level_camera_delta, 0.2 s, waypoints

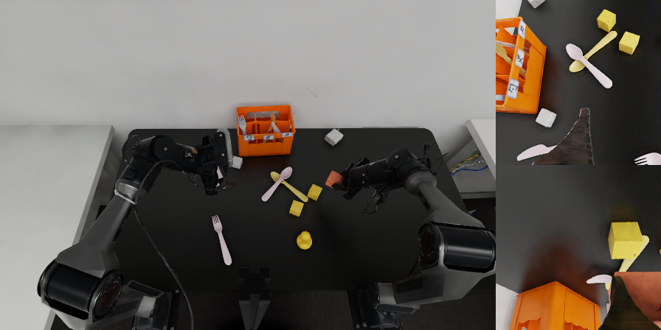R 277 763 423, -44 86 27, -52 0 -85, 30. L -50 621 381, 59 76 25, 10 24 -97, 69. Camera 880, 0 84 54, 100 0 0

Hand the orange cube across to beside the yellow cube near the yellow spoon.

R530523501499507501470 L500500500500500500501
